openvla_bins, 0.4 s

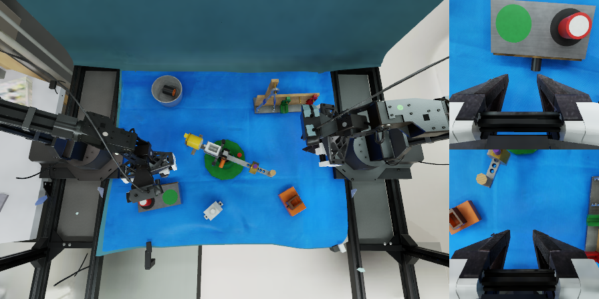R 223 -17 593, -36 23 90, -5 -97 23, 28. L -212 90 681, 7 51 86, -96 26 -7, 36. Camera 772, 2 -23 -97

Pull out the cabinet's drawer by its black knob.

128 128 128 128 128 128 112 122 132 135 126 131 134 144
